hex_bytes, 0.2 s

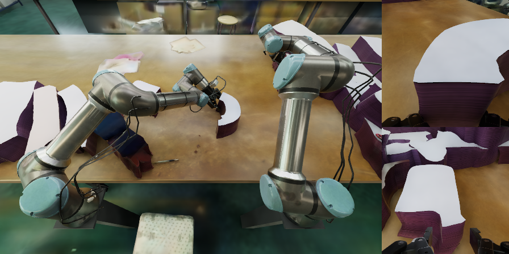R 621 607 881, 67 71 -20, -29 0 -96, 57. L 199 739 701, 67 67 -32, -43 0 -90, 69. Camera 762, 0 81 58, 100 0 0

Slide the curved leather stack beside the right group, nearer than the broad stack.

80080080080080080058B7FC801802800800800000
